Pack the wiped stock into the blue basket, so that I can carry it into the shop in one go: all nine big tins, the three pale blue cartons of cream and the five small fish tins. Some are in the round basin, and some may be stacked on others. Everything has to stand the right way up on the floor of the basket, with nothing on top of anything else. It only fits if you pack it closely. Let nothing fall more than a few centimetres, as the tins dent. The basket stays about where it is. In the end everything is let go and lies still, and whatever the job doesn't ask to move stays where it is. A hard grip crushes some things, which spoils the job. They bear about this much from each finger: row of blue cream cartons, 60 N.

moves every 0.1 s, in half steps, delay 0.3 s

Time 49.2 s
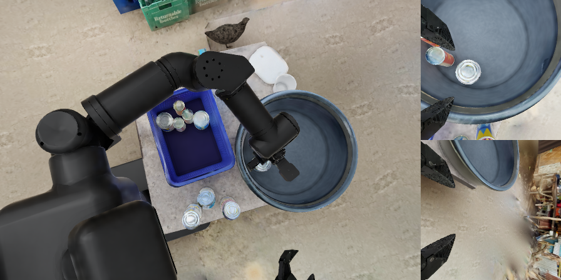C582 R595727170569559542553499415094e467687145 L558744260513598484422500438095e497631306

L503524499
L500526500503500502500
L498522499
L498518499
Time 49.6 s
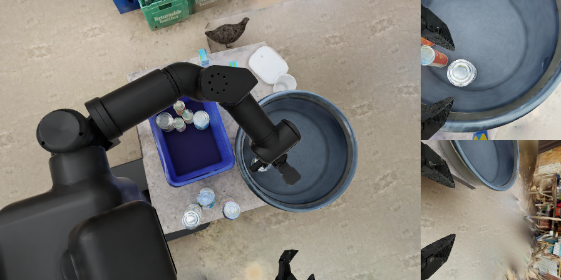C582 R595727170569559542553499415094e467687145 L560749258512598485421500438095e499634301

L498516503
L499514502
L500514500e497520493
L500514500e495522492
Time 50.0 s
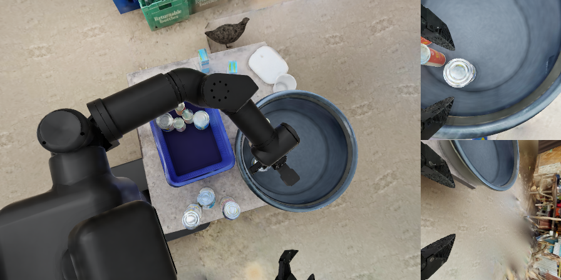C582 R595727170569559542553499415094e467687145 L560753257512598486421500438095e500636298

L495510497
L496506502
L498502503
hold
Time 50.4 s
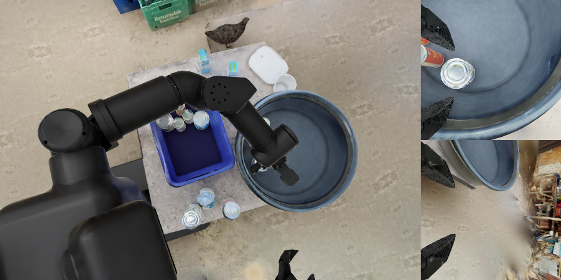C582 R595727170569559542553499415094e467687145 L561755257512598486421501439095e500639297

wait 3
L499512502
L500522500
L499520497
L498516496
L501514498
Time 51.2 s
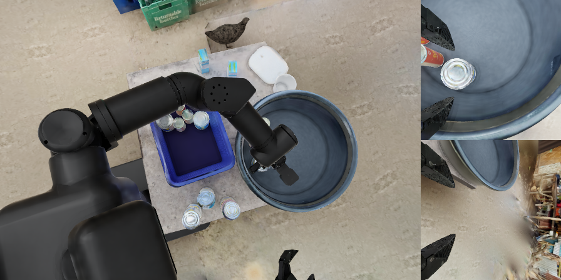C582 R595727170569559542553499415094e467687145 L561756257512598486421501438095e499640296

L499514497
L499514497
L499508497
L498508499
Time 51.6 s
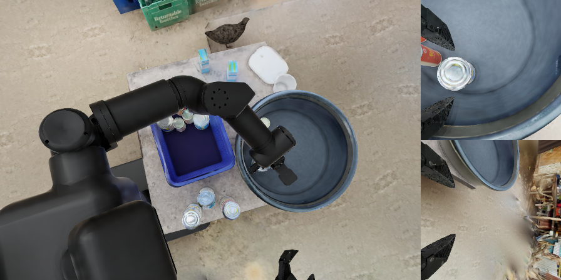C582 R595727170569559542553499415094e467687145 L561759257511598486421500438095e499642295

L501508498
L501506498501502503460e496516495
L501502498499502502460e495514497
L498500492497498501460
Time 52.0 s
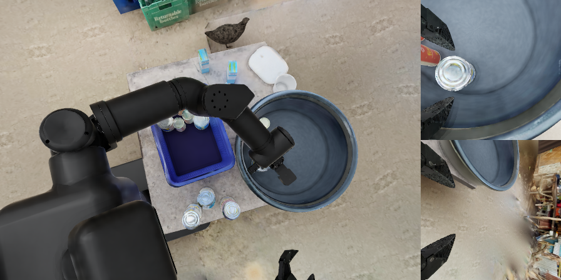C582 R595727170569559542553499415094e467687145 L561761257511598486421500438095e499643294

L498500499500498500460
L500500500500500500460
L500500500500500500460
L500500500500500500460
